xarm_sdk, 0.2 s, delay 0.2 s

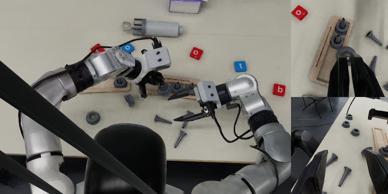R 262 -81 129, -26 91 -31, 94 31 13, 49. L 347 -44 108, 12 -66 -74, -97 -23 5, 6. Camera -77 -31 955, 40 3 -91, 7 -100 0
right.set_servo_cartesian([261.8, -80.9, 129.0, 156.8, -70.0, 130.1])
right.set_gripper_position(504)
left.set_servo_cartesian([346.8, -43.8, 107.6, 176.4, -42.3, -74.0])
left.set_gripper_position(57)

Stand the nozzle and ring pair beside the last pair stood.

right.set_servo_cartesian([259.3, -92.5, 119.3, 158.9, -63.7, 131.6])
right.set_gripper_position(515)
left.set_servo_cartesian([373.4, -45.6, 89.2, 178.6, -36.3, -73.2])
left.set_gripper_position(0)
